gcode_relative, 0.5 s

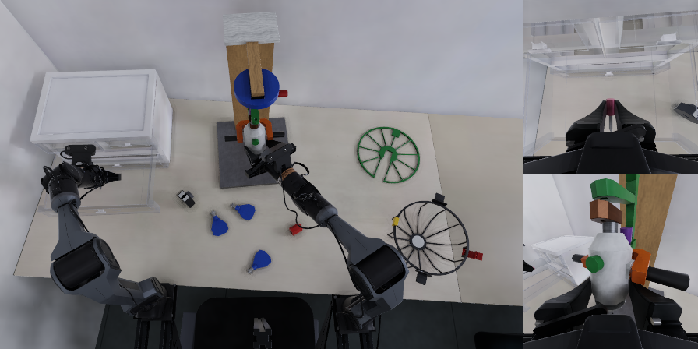R 420 20 251, 75 62 -23, 61 -78 -11, 58. L 332 491 159, 39 8 -92, 8 -100 -6, 13. Camera -6 -3 1088, 37 0 -93, 6 -100 2

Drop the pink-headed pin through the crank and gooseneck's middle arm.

T1 G91 G1 X0.5 Y-0.1 Z0.0 A0.0 B0.0 C0.0 S47.0
T2 G91 G1 X22.7 Y-53.1 Z39.2 A2.9 B-13.3 C-2.1 S0.0
